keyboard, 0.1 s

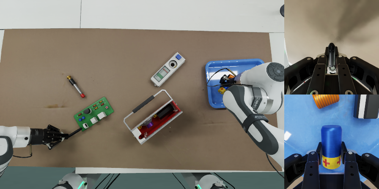R 444 827 127, 3 100 1, 69 -1 -72, 34. L -404 823 -129, 64 76 -11, -45 49 74, 13. Camera 867, 0 99 11, 100 0 0

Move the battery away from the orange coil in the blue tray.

R> f2 x34 L> x13
